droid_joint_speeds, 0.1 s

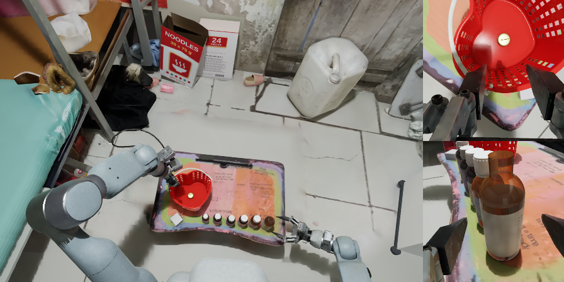R joints -90 34 37 91 37 15 -68, 331 -258 81, 32 88 -34, 94 -34 0, 75. L joints 96 63 -35 -105 -110 23 32, 452 206 216, 9 -28 -96, -77 -63 12, 39. Camera 57 42 1304, 49 2 -87, 8 -100 2

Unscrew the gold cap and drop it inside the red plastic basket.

[-0.12, -0.18, -0.01, -0.01, 0.14, 0.10, 0.06, 0.26, 0.00, 0.00, 0.00, 0.00, 0.00, 0.00, 0.00, 0.61]
